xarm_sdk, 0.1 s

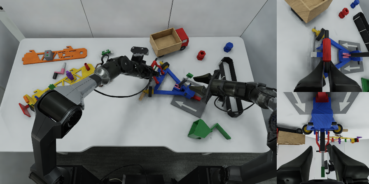R 355 -213 125, 40 74 -54, -88 48 0, 38. L 413 -44 109, 29 -56 -78, -43 -80 42, 8. Camera 2 -3 847, 40 2 -92, 1 -100 -2
right.set_servo_cartesian([354.5, -212.7, 125.5, -179.7, 57.4, -118.1])
right.set_gripper_position(321)
left.set_servo_cartesian([412.6, -44.4, 108.6, 151.5, -28.1, -13.8])
left.set_gripper_position(65)

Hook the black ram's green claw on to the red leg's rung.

right.set_servo_cartesian([355.2, -211.3, 125.1, -179.5, 57.8, -117.8])
right.set_gripper_position(326)
left.set_servo_cartesian([412.7, -44.6, 108.8, 151.5, -28.1, -13.9])
left.set_gripper_position(0)
